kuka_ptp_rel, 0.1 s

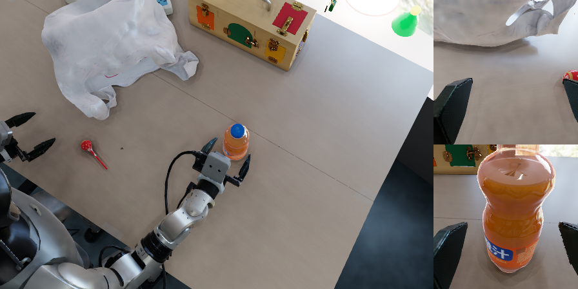R joints -26 -6 -12 2 1 25 18, 410 -150 80, 96 21 -21, 21 -98 -1, 81. L joints 48 12 21 -31 -24 -7 -30, 158 227 61, 96 -12 -25, -13 -99 0, 82. Camera 188 -305 971, 22 20 -95, 66 -75 0

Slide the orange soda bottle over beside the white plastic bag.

R: PTP_REL {A1 -1.17, A2 0.02, A3 0.01, A4 2.17, A5 -0.09, A6 -1.04, A7 -0.26}
R: GRIP(82.0)
